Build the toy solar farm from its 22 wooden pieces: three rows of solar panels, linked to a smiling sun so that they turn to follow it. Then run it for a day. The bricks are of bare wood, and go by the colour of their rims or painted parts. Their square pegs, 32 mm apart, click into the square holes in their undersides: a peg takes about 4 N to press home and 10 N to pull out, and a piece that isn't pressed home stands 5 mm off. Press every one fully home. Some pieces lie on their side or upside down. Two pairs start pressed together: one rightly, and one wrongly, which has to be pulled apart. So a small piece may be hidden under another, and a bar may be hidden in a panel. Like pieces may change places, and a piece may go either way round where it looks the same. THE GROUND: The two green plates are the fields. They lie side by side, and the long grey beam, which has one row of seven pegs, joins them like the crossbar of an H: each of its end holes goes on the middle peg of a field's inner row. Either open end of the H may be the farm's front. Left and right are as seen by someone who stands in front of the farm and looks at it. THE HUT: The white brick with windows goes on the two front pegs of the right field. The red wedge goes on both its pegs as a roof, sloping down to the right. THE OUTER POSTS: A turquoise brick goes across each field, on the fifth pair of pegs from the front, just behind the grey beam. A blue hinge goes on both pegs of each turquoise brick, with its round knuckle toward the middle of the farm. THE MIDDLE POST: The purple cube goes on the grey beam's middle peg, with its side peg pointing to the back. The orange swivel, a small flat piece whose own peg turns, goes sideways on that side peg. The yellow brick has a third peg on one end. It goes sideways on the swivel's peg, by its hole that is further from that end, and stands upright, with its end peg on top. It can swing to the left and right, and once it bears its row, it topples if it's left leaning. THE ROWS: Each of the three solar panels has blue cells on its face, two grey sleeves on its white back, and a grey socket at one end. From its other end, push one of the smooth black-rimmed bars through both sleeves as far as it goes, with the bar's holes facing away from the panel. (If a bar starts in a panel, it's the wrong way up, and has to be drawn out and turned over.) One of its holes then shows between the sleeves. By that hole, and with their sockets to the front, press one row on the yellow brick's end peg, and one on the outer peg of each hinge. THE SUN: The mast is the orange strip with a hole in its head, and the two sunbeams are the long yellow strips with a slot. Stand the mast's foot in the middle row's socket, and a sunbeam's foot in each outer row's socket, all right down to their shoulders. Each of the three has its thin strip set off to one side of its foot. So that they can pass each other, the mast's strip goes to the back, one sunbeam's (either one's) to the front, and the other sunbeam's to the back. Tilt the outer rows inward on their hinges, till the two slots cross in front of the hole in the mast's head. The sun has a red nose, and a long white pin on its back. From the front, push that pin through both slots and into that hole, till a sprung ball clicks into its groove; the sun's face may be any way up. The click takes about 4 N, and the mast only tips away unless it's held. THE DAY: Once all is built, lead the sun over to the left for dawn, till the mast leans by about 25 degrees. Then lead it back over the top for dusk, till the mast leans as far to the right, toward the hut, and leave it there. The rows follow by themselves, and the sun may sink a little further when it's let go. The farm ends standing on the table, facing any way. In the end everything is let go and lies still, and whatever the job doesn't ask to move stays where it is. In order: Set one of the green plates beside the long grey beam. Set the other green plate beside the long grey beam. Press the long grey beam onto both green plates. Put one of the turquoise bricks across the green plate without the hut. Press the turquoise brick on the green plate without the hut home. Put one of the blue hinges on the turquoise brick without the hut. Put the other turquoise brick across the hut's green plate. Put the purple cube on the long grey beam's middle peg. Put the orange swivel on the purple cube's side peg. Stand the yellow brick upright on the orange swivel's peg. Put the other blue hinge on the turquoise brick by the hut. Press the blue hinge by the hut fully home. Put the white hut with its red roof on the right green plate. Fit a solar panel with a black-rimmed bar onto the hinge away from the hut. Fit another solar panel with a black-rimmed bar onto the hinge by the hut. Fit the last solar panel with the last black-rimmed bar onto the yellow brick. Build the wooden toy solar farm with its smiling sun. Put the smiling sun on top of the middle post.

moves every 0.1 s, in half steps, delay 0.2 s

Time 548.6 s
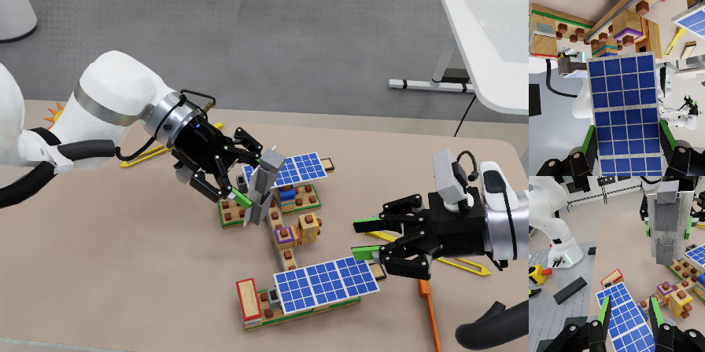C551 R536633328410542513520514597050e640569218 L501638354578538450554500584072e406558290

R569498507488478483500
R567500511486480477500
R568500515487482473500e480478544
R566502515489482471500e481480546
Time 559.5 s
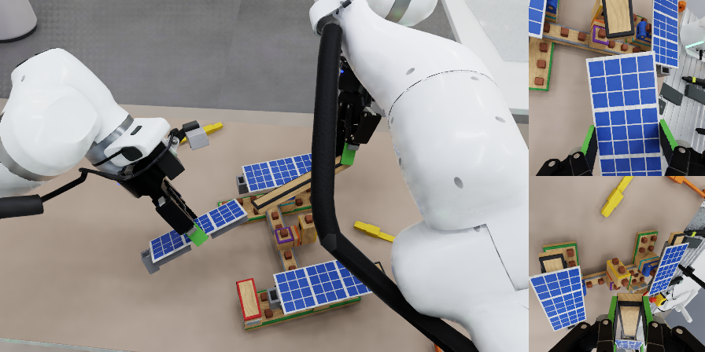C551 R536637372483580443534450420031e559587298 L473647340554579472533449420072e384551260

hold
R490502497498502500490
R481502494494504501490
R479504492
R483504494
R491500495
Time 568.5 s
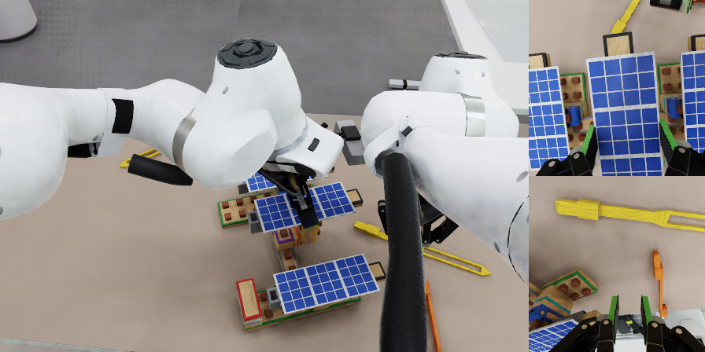C551 R566662337497594467597495476031e559559247 L519649353526597505524499403072e412556278

R545518485506486503500 L519530508504502502490
R529512489504492502500 L517520506
R515510492502494502500 L508504503
R515514492502494502500
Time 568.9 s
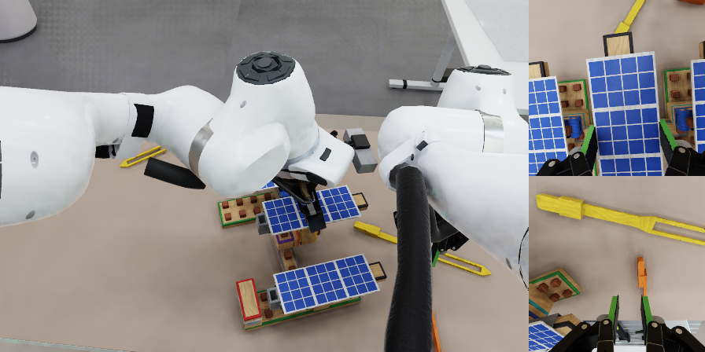C551 R573665335497595470599498484031e559559244 L522654354524597507523502403072e415557280

R517518490
R515514492502496500500
R512510495502494500500
R513512493
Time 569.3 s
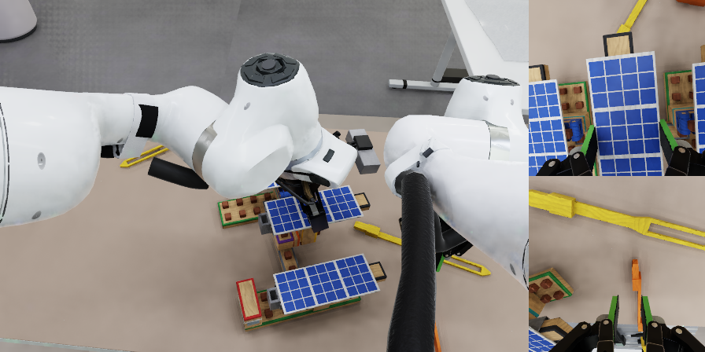C551 R575668334497596471599500487031e559559244 L523654355524597508523502403072e416558281

R513512493500496500500
R512510495
R508504497
R508502497
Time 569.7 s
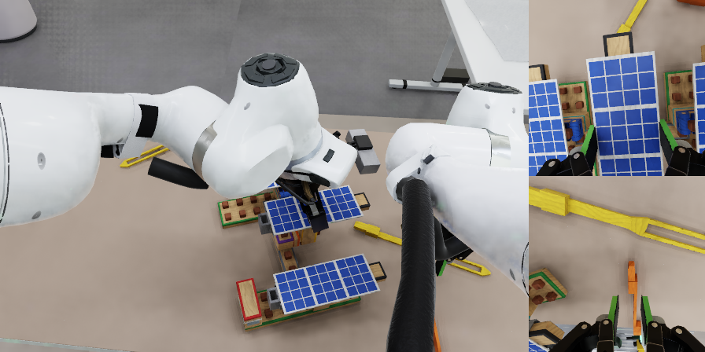C551 R577670333497596472599500489031e559559243 L523654355524597508523502403072e416558281

R506502499
R506502499
R506502499
R506502497
R504502500
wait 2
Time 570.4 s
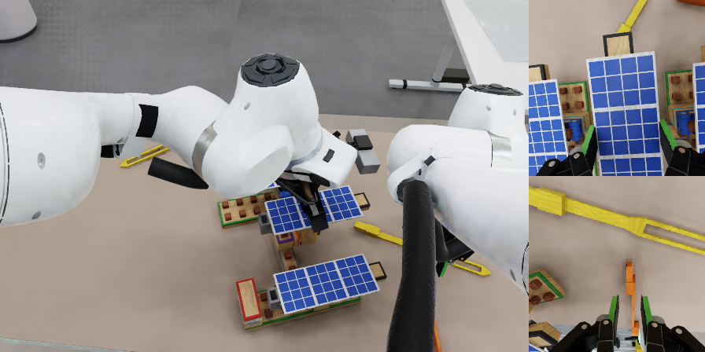C551 R577670333497596472599500489031e559559243 L523654355524597508523502403072e416558281

hold
L500506500
L500512500
L500514502
L502512504
L502508502
L502508500
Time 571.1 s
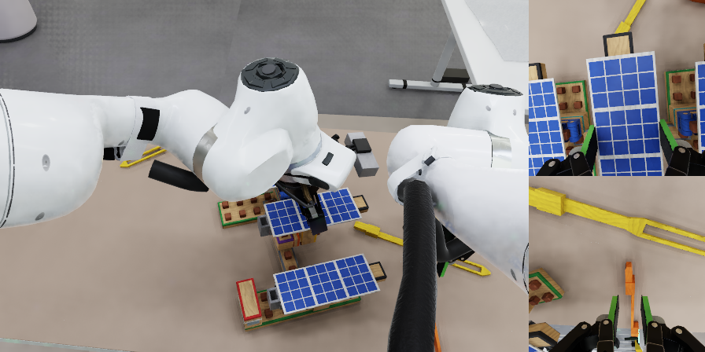C551 R578670333497596472599500490031e559559243 L523656355524597508523502403072e416558281

L502508502
L502508502
L502510502
L500508500
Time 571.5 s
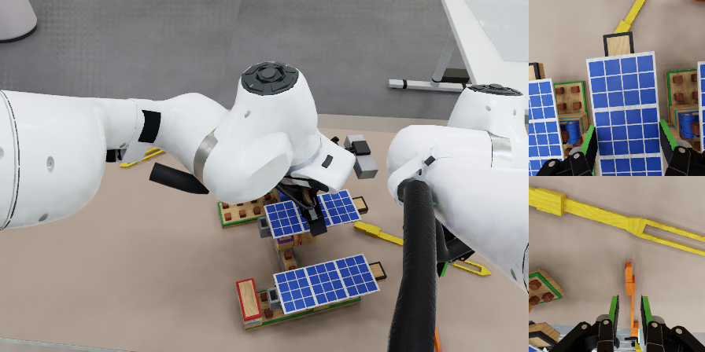C551 R578670333497596472599500490031e559559243 L523657355524597508523502403072e416558281

L500508500
L500508500
L500508500
L500508500
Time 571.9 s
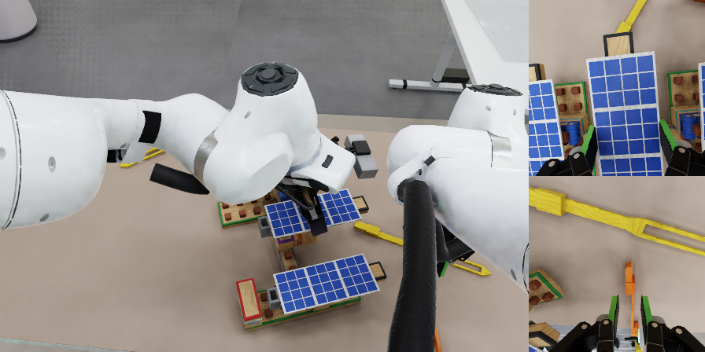C551 R578670333497596472599500490031e559559243 L523657355524597508523502403072e417558282

L500508500
L498508498
L498506498
L498506498
L498506498
L498506498
L498506498
L498506498
L498498498
L498490498
L498490498
L500492498
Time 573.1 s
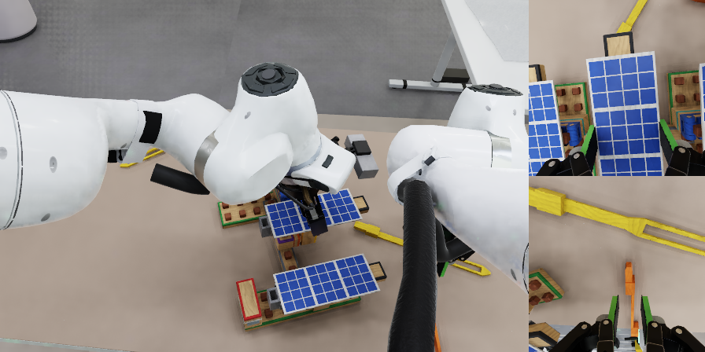C551 R578670333497596472599500490031e559559243 L523657355524597508523502403072e417558282

L502492500
L502492500
L502492500
L502492500
L502494500
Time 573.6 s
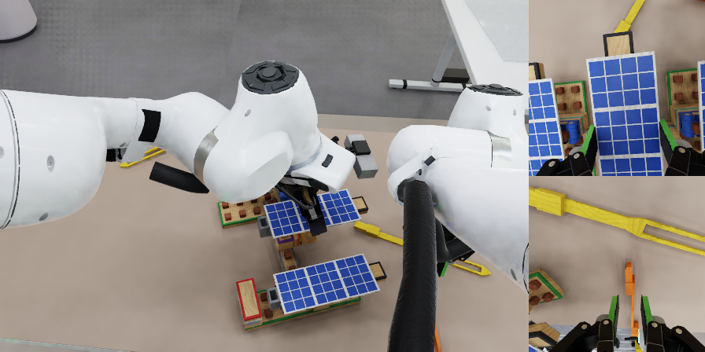C551 R578670333497596472599500490031e559559243 L523657355524597508523502403072e416558281

L500498500
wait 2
L500500502
hold
L500504502
L502506500
L500508500
L498508500
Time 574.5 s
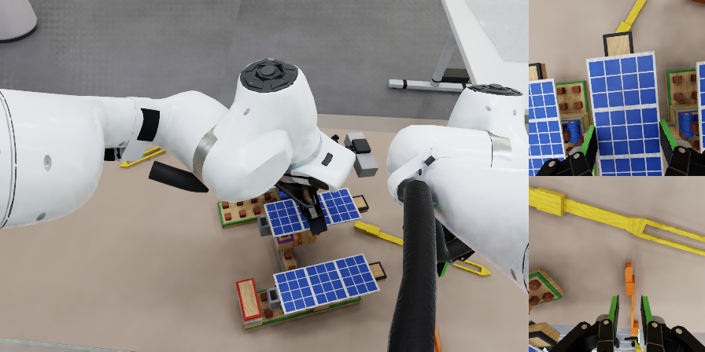C551 R578670333497596472599500490031e559559243 L523656355524597508523502403072e416558281

L502504502
L506504501
L504504502
L500504500
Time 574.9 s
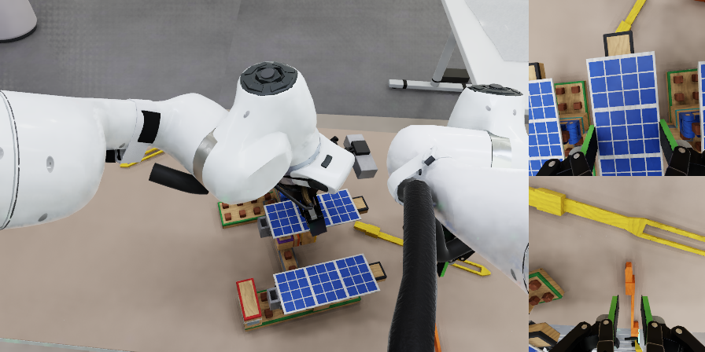C551 R578670333497596472599500490031e559559243 L523657355524597508523502403072e416558281

L498506500
L498508500
L498508500
L498508500
L498508500
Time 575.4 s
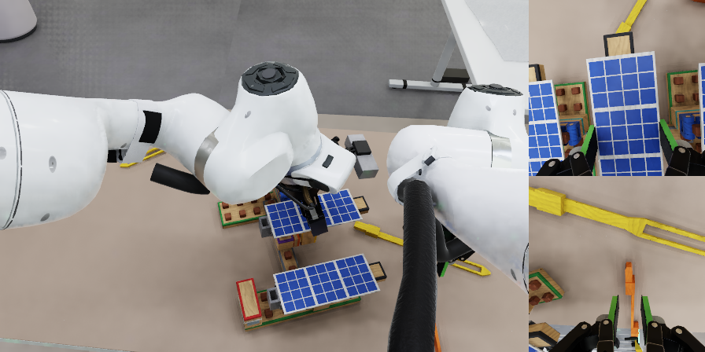C551 R578670333497596472599500490031e559559243 L523657355524597508523502403072e417558282

L498508500
L498508500
L498508498
L498508498
L498508498
